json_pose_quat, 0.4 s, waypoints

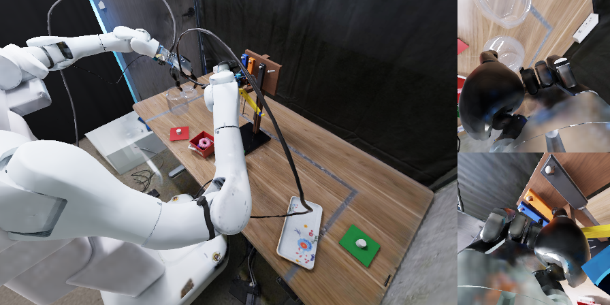R 666 37 351, 98 0 -19, 0 -100 1, 33, tips -24 -139 245, -22 -182 244, -5 -142 145, 21 -138 143, 37 -147 131. L 560 372 189, 1 8 -100, 97 -23 -1, 59, tips -49 133 233, -50 205 231, -20 154 132, 0 155 130, 15 166 116. Camera 142 -497 750, 40 50 -76, 77 -64 -1
{"right": {"position": [0.666, 0.037, 0.351], "rotation": [0.004, 0.771, 0.002, 0.636], "gripper": 0.033, "thumb": [-0.024, -0.139, 0.245], "index": [-0.022, -0.182, 0.244], "middle": [-0.005, -0.142, 0.145], "ring": [0.021, -0.138, 0.143], "little": [0.037, -0.147, 0.131]}, "left": {"position": [0.560, 0.372, 0.189], "rotation": [0.027, -0.784, -0.620, -0.029], "gripper": 0.059, "thumb": [-0.049, 0.133, 0.233], "index": [-0.050, 0.205, 0.231], "middle": [-0.020, 0.154, 0.132], "ring": [0.000, 0.155, 0.130], "little": [0.015, 0.166, 0.116]}}

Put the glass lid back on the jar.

{"right": {"position": [0.584, 0.020, 0.371], "rotation": [-0.002, 0.778, -0.029, 0.628], "gripper": 0.036, "thumb": [-0.024, -0.140, 0.244], "index": [-0.022, -0.181, 0.244]}, "left": {"position": [0.540, 0.448, 0.243], "rotation": [0.024, -0.782, -0.621, -0.037], "gripper": 0.014, "index": [-0.050, 0.204, 0.231], "middle": [-0.020, 0.155, 0.132], "ring": [0.000, 0.156, 0.130]}}
